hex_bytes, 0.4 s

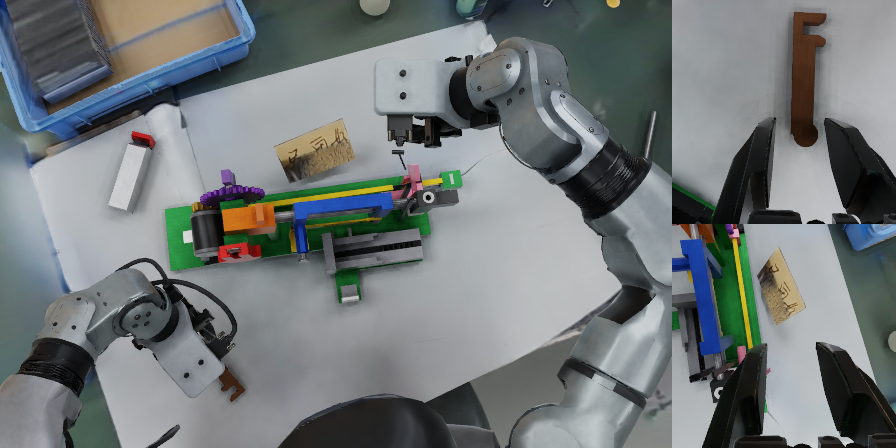R 66 631 228, -54 84 9, 2 -9 100, 31. L -173 792 -16, 23 93 -30, -75 -3 -66, 32. Camera 824, 0 98 18, 100 0 0

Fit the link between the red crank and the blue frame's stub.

8008008008008008009B98018048478008008009B4
